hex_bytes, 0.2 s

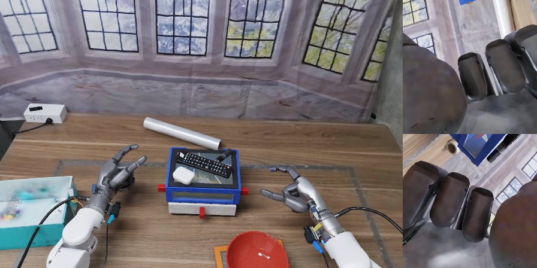R 209 751 590, -90 25 35, -38 -10 -92, 80, tips -60 -116 237, -58 -214 236, -17 -140 136, 2 -141 135, 18 -144 125. L -157 762 693, 90 -9 42, -34 46 82, 96, tips -74 112 227, -76 225 225, -28 144 137, -6 148 132, 11 152 128. Camera 918, 2 69 72, 100 -3 0

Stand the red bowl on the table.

85E9307A27E09536DA45C8167CE80881A83F80B800800800800800800800800800800800800800800800000800800800800800800800800800800800800800800800
